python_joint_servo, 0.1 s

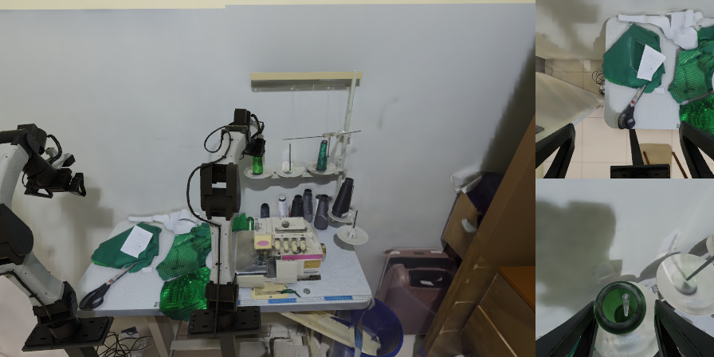R joints -10 107 111 -42 12 9, 512 -343 407, 74 -34 -58, -42 -91 0, 52. L joints 13 78 98 -85 6 12, 273 265 396, 44 -1 -90, -1 -100 1, 98. Camera -509 -311 886, 86 -6 -51, -8 -100 -1
right.servo_j([-0.168, 1.860, 1.945, -0.728, 0.211, 0.156])
right.gripper.move(0.052)
left.servo_j([0.232, 1.362, 1.713, -1.482, 0.113, 0.211])
left.gripper.move(0.098)

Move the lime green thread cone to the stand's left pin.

right.servo_j([-0.148, 1.813, 1.918, -0.759, 0.243, 0.170])
right.gripper.move(0.054)
